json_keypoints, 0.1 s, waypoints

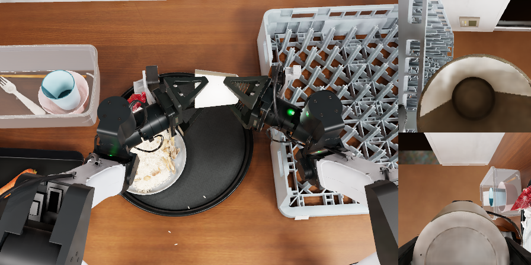R 378 -24 203, 50 86 -2, -3 -1 -100, 63. L 374 32 194, 50 -86 -3, 4 -1 100, 93. Camera 24 43 888, 36 -1 -93, -2 -100 0
{"right": {"points": [317.2, -127.3, 205.0, 378.6, -23.3, 244.4, 376.4, -23.9, 161.1]}, "left": {"points": [313.2, 135.6, 198.2, 375.9, 31.2, 250.6, 371.3, 32.7, 137.9]}}

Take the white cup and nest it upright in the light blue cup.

{"right": {"points": [317.5, -127.3, 205.1, 376.2, -22.0, 242.4, 374.8, -22.6, 164.4]}, "left": {"points": [325.8, 135.0, 207.5, 388.3, 31.2, 261.8, 385.0, 31.9, 148.2]}}
